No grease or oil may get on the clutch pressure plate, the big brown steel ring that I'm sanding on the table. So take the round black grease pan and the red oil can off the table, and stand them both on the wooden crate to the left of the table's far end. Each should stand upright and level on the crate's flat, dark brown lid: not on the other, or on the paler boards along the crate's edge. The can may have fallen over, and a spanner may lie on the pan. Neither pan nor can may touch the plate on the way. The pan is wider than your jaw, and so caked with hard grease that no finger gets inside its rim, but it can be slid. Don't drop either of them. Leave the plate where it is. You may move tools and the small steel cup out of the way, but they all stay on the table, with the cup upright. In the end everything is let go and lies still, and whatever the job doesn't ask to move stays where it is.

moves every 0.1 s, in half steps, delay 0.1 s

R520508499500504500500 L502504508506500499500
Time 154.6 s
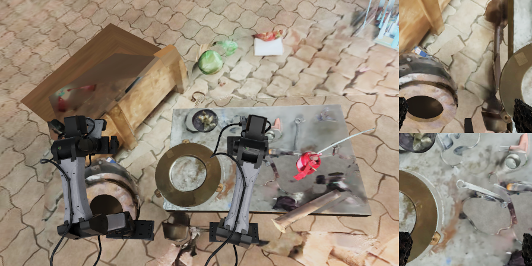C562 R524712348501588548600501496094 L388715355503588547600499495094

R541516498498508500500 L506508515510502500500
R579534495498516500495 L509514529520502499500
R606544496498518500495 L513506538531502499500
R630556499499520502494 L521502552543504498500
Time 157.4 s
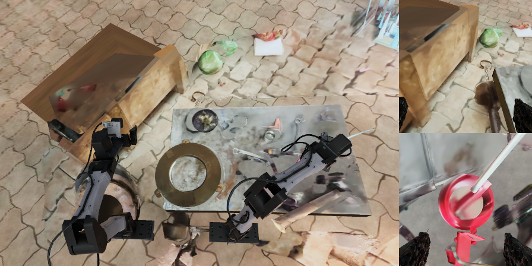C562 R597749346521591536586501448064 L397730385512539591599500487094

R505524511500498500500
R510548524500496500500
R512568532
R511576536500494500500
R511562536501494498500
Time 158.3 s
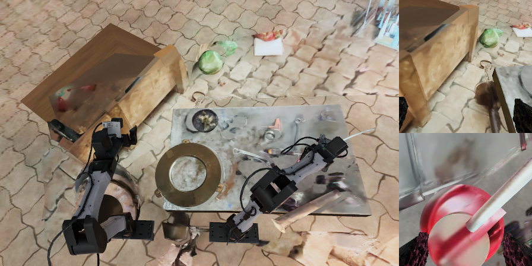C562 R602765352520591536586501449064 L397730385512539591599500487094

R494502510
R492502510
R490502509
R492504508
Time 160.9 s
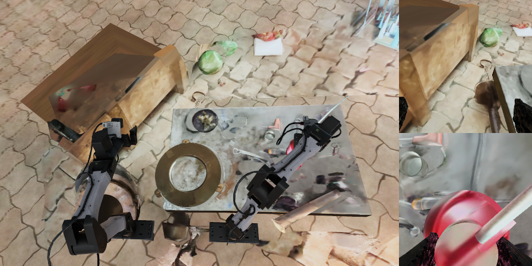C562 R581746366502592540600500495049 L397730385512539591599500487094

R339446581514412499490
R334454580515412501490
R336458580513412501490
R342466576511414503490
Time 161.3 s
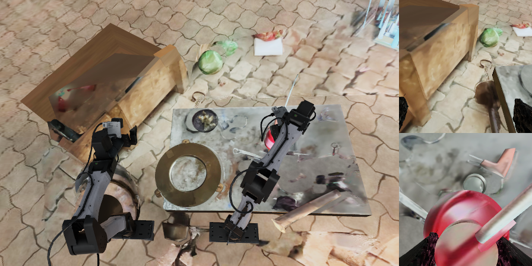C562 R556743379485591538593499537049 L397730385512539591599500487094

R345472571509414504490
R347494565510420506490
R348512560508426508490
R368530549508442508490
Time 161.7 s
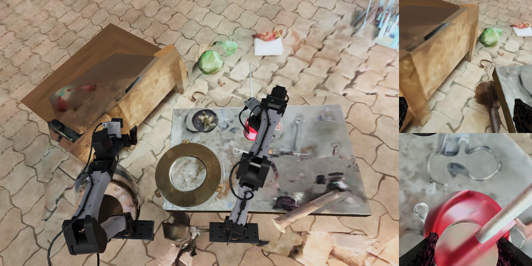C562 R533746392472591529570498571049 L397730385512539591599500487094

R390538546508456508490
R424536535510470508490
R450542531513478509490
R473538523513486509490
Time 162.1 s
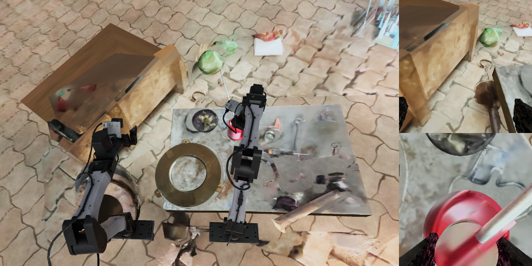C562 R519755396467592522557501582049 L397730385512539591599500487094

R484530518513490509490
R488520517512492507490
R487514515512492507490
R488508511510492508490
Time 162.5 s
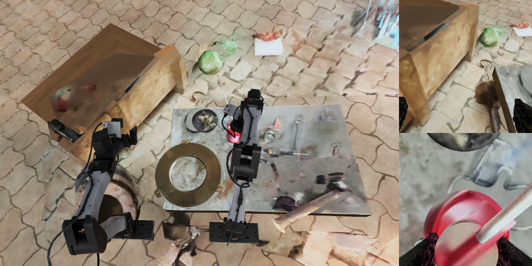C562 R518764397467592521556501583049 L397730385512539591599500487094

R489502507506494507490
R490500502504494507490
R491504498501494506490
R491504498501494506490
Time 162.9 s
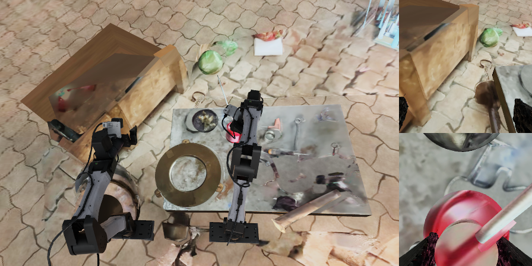C562 R518765398466591522556501583049 L397730385512539591599500487094

R491504498501494506490
R491504498501494506490
R491504498501494506490
R493504496499494504490
R493504496499496504490
R493504496499496504490
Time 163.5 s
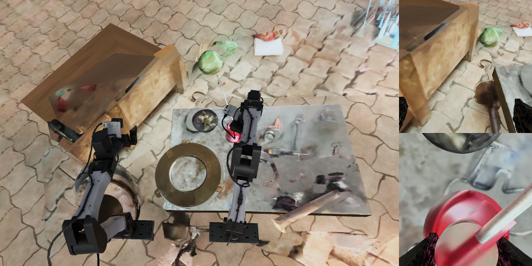C562 R518765398465591523555500583049 L397730385512539591599500487094

R493504496
R495504495
R495504495
R497504495
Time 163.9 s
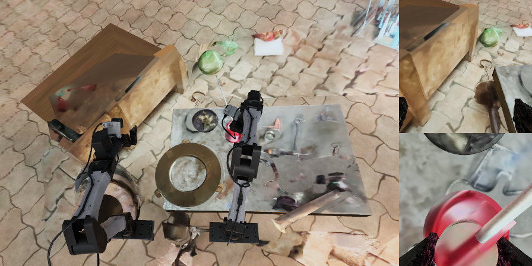C562 R517765398464591523554500584049 L397730385512539591599500487094

R497504495
R497504497
R497504497499500502515
R497504497499500502515
R497504497498500500514
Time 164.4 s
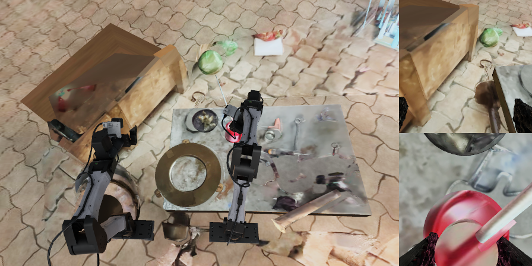C562 R517766398464590522553501584055 L397730385512539591599500487094

R502496501
R505492503
R505492503
R505492503 L529508501503508497500
R505492503 L556518503505516497500
R505494503 L600532504509528494500
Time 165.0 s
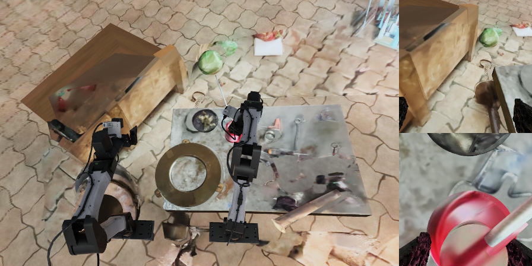C562 R517767397463590522553502585063 L399731385513539591599500485094

R505494503 L628540508512534491500
R510472500504502501500 L647544513516540488493
R516452496507502502500 L655546517517542485493
R518430489508500506500 L659542516519542485493
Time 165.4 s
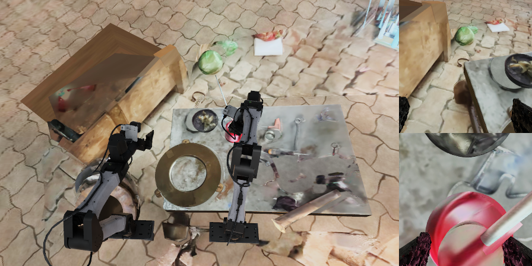C562 R517765398463590523553501585063 L419739384531537587594499467090

R520414483511500510500 L662532515522544482500
R530394472513500517500 L664526513524546482500
R536378462514500521500 L665524511524546480500
R561376446515504521518 L664522507524548480495
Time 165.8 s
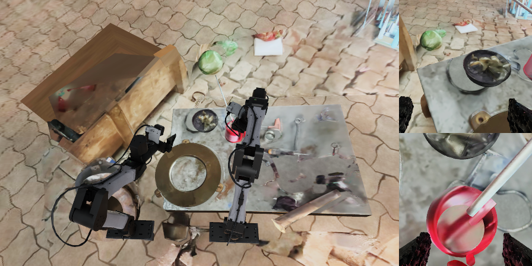C562 R521758398460588526554500584063 L444750386552533579584498446085

R579386429513506519518 L669514508525548477495
R581412420509506518518 L672500513529550474494
R574426426508504515509 L674496511531550474500
R547442441505500513509 L668502506527550475494
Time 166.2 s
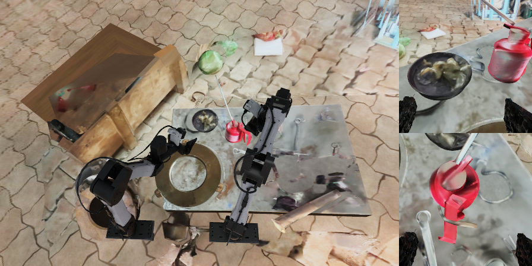C562 R537746391457584532559500581086 L469760387570526566569496428078

R527454452505498513505 L661508499523548478500
R506470468503498512500 L640508500520540483494
R494484477501498512500 L620508501515534486495
R490486484500498510500 L590506505512522491492
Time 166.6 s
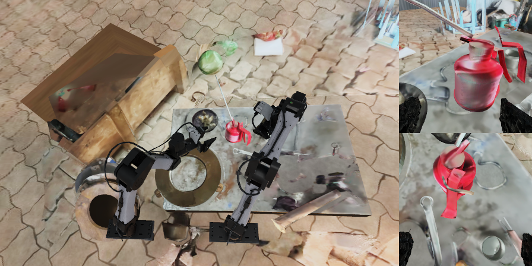C562 R544741385455582535560499580093 L496763390585513551551498414069

R489488488500498508500 L568506508507516494495
R491488488500500508500 L542510502503510497500
R494488491502500508500 L526518496500508498500
R494488493501500506500 L516528490498508500500
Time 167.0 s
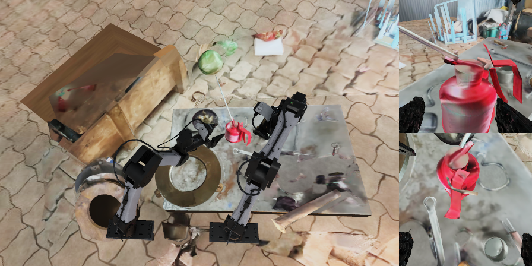C562 R543740384453582534559500581093 L503760392587507548548501412064

R496490493 L514532488496508501500
R499492494 L514530488498508500500
R500494498 L514528488498506500500
R500494498 L512522491
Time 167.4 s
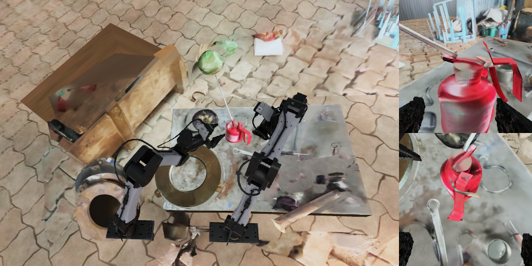C562 R543740384451581534559502581093 L503763392588509547547500412064

R500494498 L509506494
R500494498 L506490499
R500496498 L500486502
R500494500 L500492502
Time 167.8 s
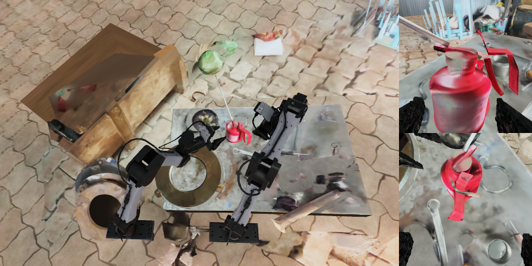C562 R543740384451580534559502581093 L504764391589509545545499411064

R500496500
R500496500
R500496500
R500496500
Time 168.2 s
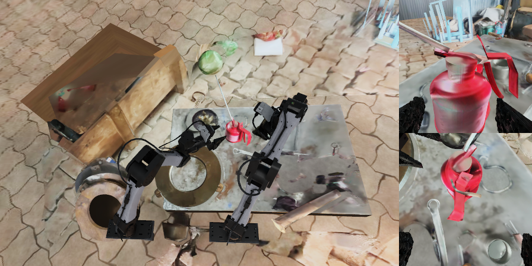C562 R543740384451580534559502581093 L505763391589508545545500411064

hold
hold
hold
hold
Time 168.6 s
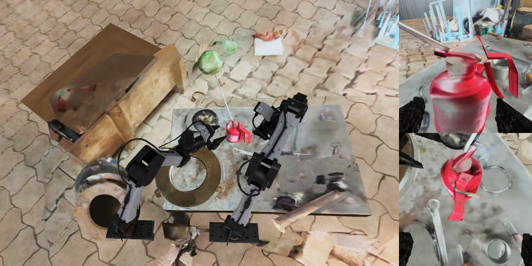C562 R543739384452580534559501581093 L505763391589508545545500411064

hold
L515500509500498500500
L529498518502494500500
L546498526502492500500
L553506530500490500500
L550516535497488503500
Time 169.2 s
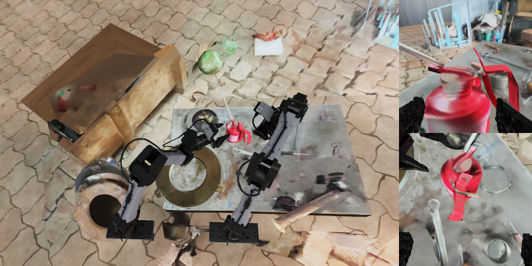C562 R543739384452580534559501581093 L511760392590503544544502410064

L543526539493488506500
L532532537490488509500
L527532535490490509500
L513532526490492509500
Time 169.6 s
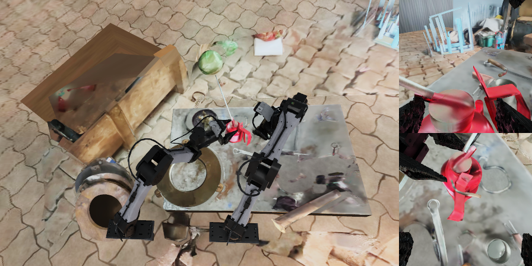C562 R543739384452580534559501581093 L519759397589501546546504411064

L506530515490492509500
L500526508491494506500
L498526509491494506500
L498524507491494506500
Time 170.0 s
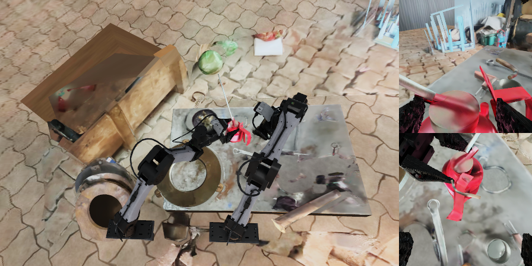C562 R543739384452580534559501581093 L520760398588502547546503412064

L498522507491494506500
L498520507493494506500
L499514504495496503500
L499508504
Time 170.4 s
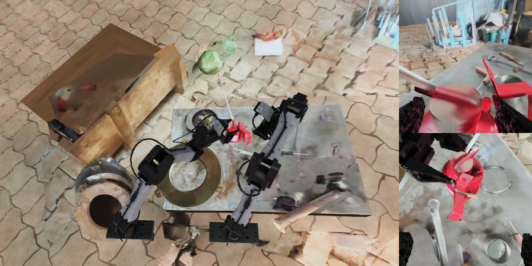C562 R543739384452580534559501581093 L520763399587506548548501412064

L499502502
hold
hold
hold
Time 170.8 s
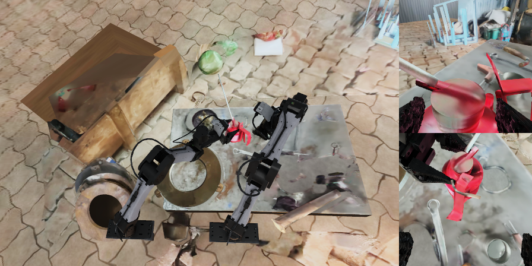C562 R543739384452580534559501581093 L520764399587507549549501413064

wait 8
L500496500502500500460
L500496500502500500460
L500498500502500500460
L500498498502500500460
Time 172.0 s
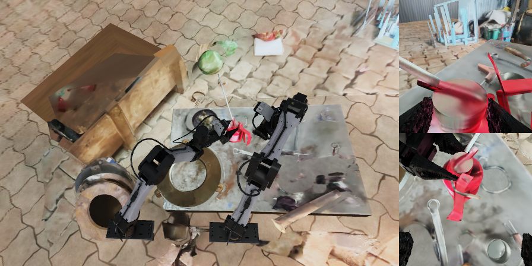C562 R543739384452580534559501581093 L520764399587507549549500413050

L500498500502500500460
L500452500505500497490
L498406500511500493490
L484350504514500490490
L473296507517498487490
L434274518520490483490
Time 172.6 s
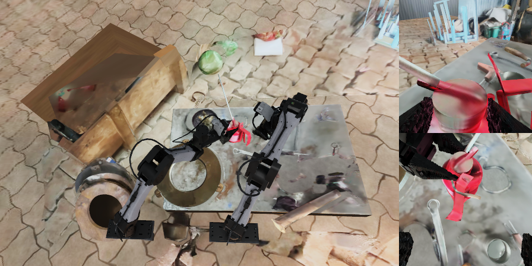C562 R543739384452580534559501581093 L520763399587510549549499413050

L400258527529484476490
L354286544529476476490
L329328557526470481490
L320362557521470486490
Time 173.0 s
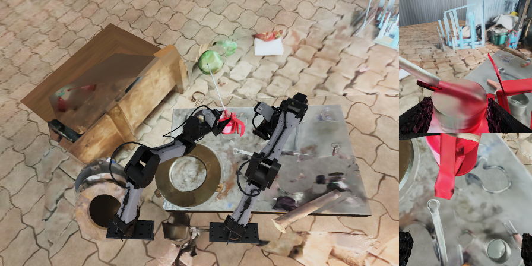C562 R543739384452581534559501581093 L507744404583507556556501417050

L327374549521470486490
L334370539524474488490
L339358534526474487490
R484510510500498502500 L339350532528476487490
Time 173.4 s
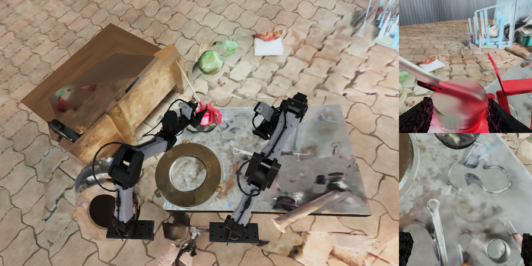C562 R543739384452581534559501581093 L479741415571509570570500429050

R466522521500496502500 L338350530528476489490
R435544539499492502500 L340358527527478491490
R404558555499488502500 L341368525525478494490
R388564571500488502500 L343374524523478494490
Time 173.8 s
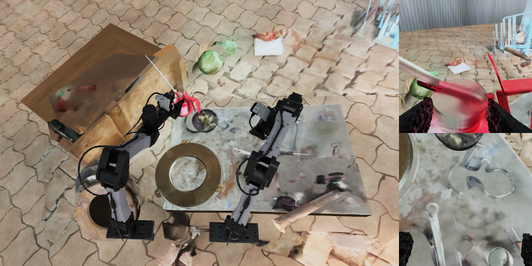C562 R538744387450581532556502583093 L452734425558507581581500442050

R387568577504490501500 L345376524524478496490
R393572582504492501500 L348370527526478496490
R395582584502492501500 L349358531528476497490
R401590584499494504500 L350346537533474498490
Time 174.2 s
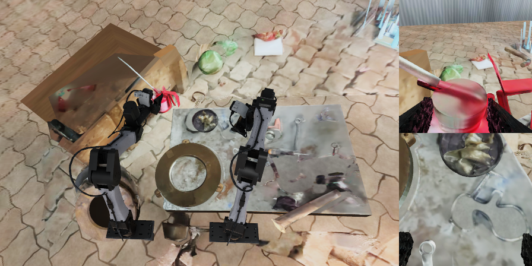C562 R515751399447580529546498589093 L422733434541511590591499459050

R404606579493494506500 L351354539533472498490
R420604569493496504500 L350376543529468499490
R435590563497498503500 L346404550523464501490
R460588545 L341432556516460500490
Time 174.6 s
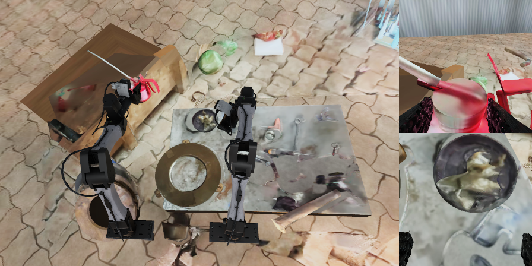C562 R502764407444579524541501591093 L401720441529504596596502471050

R479596532 L335446557514456499490
R492606518 L330444554514454499490
R496618507492502502500 L328434553516452500490
R497614505492502502500 L327430551518454500490
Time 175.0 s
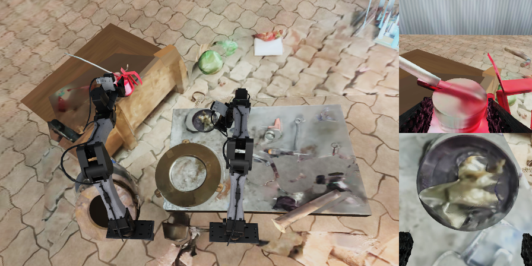C562 R498773411444579526541499591093 L374723454506506600600502494050

R495604503492502502500 L329430549521458501490
R494580501494502501500 L341442541519464502490
R494560499494502501500 L354456534517470502490
R493550498492502502500 L382466523515476501490
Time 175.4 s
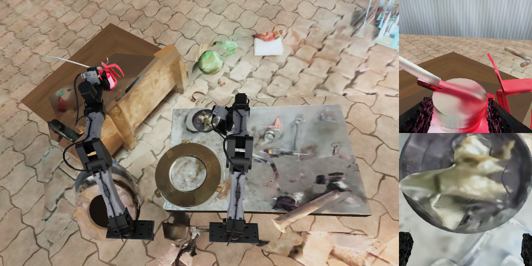C562 R498780412444579527541498591093 L352723463489504599599502511050

R494548493490500502500 L407470517515482501490
R494548491490500502500 L442476506515488502490
R494548491488500503500 L467476498517492502490
R494544491490500502500 L482466492519494503490
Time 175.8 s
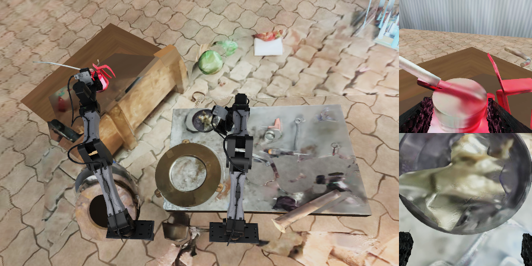C562 R499782412444579527541498591093 L339732467482507598598502518050

R494530491492500502500 L485458491522496505490
R495510495 L486466493522496505490
R496500501 L484470494522496505490
L484476496517496504490
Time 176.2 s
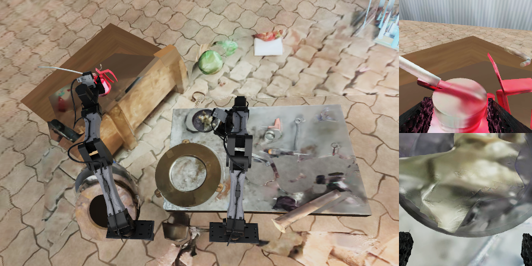C562 R498787411444579524541502591093 L339740467482512598598501518050

L483480496515496502490
L483486496511496501490
L483502498506496501490
L483502498506496501490
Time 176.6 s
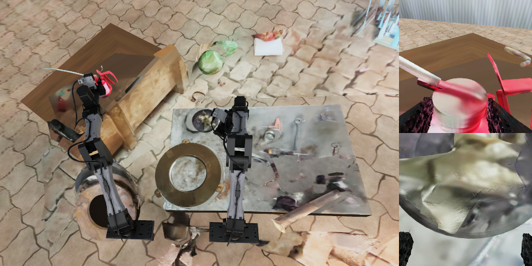C562 R498787411444579524541502591093 L339742467482512598598501518050

L483502496506496501490
L483500496506496501490
L483502496506496501490
L483500496506496501490
L483500496506496501490
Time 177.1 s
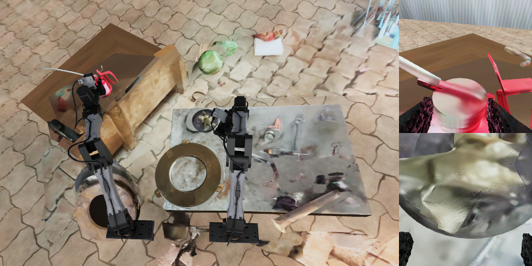C562 R498787411444579524541502591093 L339742467482512598598501518050

R498496500 L484500496506496501490
R500496500 L485500498
R500496502 L487500497
R500496500 L489500499
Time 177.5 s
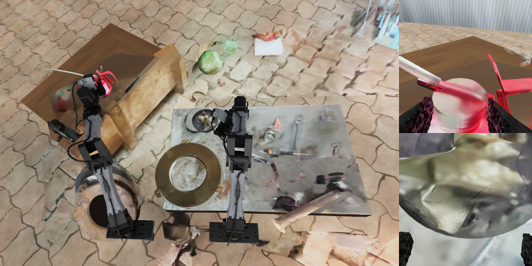C562 R498787411444579524541502591093 L338742467481509598598500519050

R498496500 L493498498
R498496500 L496498499
R500496500
hold
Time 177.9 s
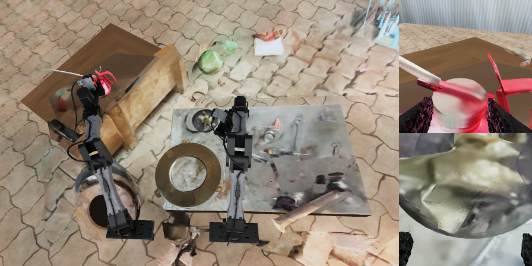C562 R498787411444579524541502591093 L337742467480508598598500520050

hold
R498496500
hold
R500496500
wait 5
L500498500498500499514
L500500500498500499514
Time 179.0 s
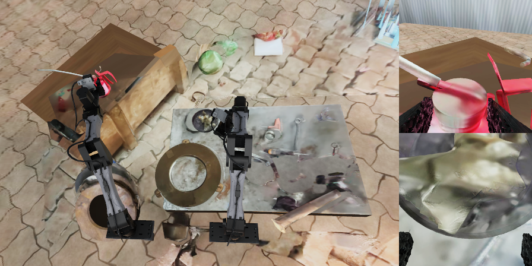C562 R498787411444579524541502591093 L337742467480508598598500520050

L500498500498500500512
L504506501
L511512501
L511510501
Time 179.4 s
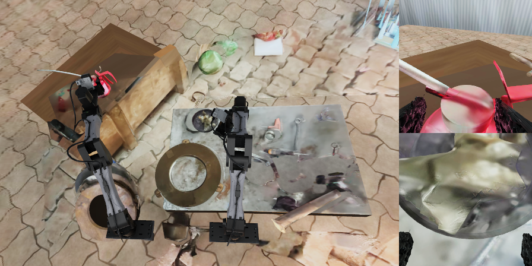C562 R498787411444579524541502591093 L335741467478507597598500522062

R487498507 L511510501
R472498513 L511508501
R450498514 L511506501
R434498516502502501500 L509504502
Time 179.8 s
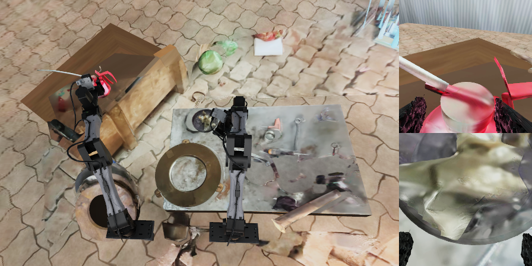C562 R496786411443579523541503591093 L335741467478509597598500522062

R421500515 L510492489496502499511
R412502511503502503500 L511478477493502498511
R407504508 L511464462491500498515
R407500508503504503500 L513424453496500501510
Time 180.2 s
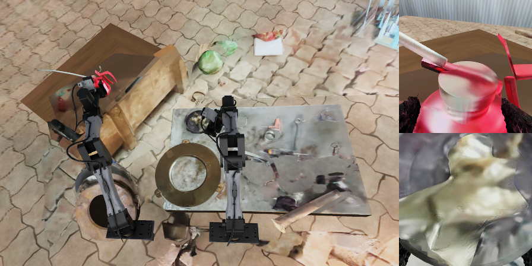C562 R481787413441578523539503592093 L336750464479518596598499522077

R418498512504506501500 L519390434500502502507
R433498512504506501500 L523380418500502502500
R448496513504506501500 L534402403501506496500
R458498514504508499500 L541424399502512491500
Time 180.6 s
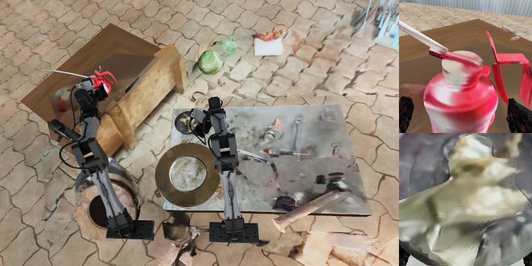C562 R468787413439576522539504592093 L339742455479523595598498522084

R463498515506508499500 L567458387508524475500
R460502514506506499500 L590472379517534461500
R460504514505504497500 L610476378524542447505
R462504513505504497500 L621462388531546441505
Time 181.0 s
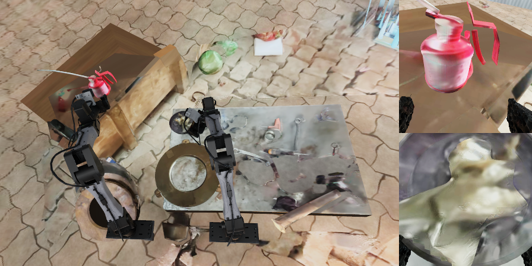C562 R462786413438575523540504592093 L350745435491532595598485514085

R475506514505504497500 L623458404529548435500
R487506515505504497500 L621464414523550433500
R498508517505506497500 L614478427514552433500
R502508518505506497500 L609492434506552433500
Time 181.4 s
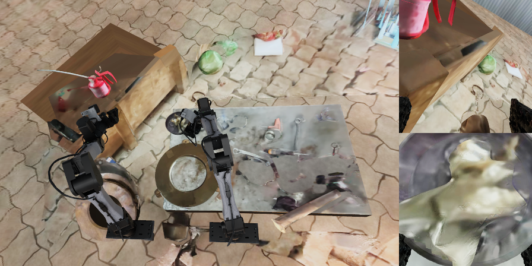C562 R457786412438575523540505592093 L367751419519527594588453496088

R502508518505504497500 L605502441498554433500
R502508518505504495500 L602512446492554434500
R504508516505504495500 L600532453484556436505
R503508514505504495500 L602560454475556434505
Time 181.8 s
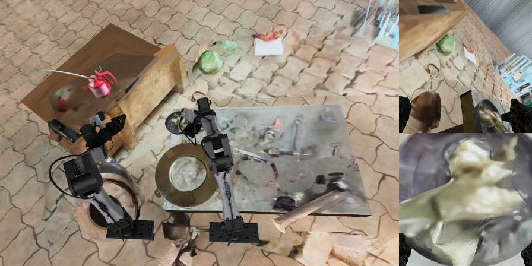C562 R457785413438575524540504591093 L381754411547520586565427481089

R503508512 L608580463470558435500
R504508507 L614580468468558436500
R505508503 L622578484469560440500
R502506501 L618566504470558446500
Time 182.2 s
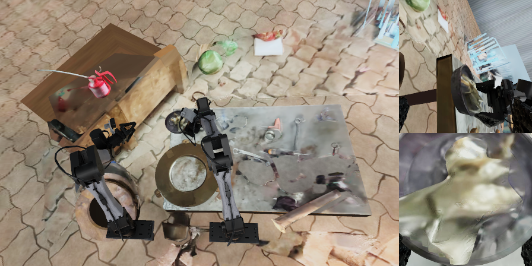C562 R457786415440575526542501591093 L395770407571515569533407487093

L601548516476552454500
L586540516480548462500
L565526506485538471500
L551520500486532477500
